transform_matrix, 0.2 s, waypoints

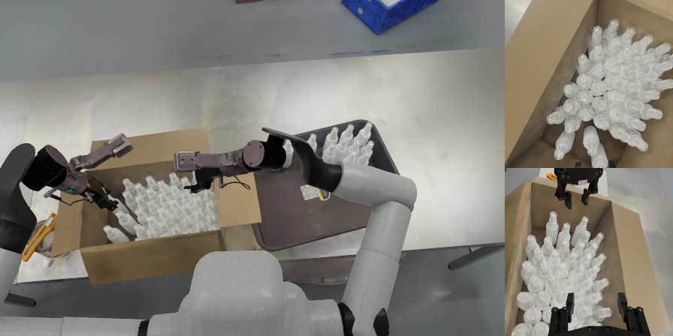R 387 121 319, 18 75 -64, 96 1 28, 55. L 363 340 273, 12 -20 -97, -85 -53 0, 35. Camera -39 -18 1206, 44 -3 -90, -8 -100 -1
right matrix: -0.217 0.960 0.180 0.387 0.662 0.009 0.749 0.121 0.717 0.282 -0.637 0.319; gripper: 0.055
left matrix: 0.513 -0.850 0.122 0.363 -0.827 -0.527 -0.197 0.340 0.232 0.001 -0.973 0.273; gripper: 0.035

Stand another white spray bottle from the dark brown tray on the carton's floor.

done
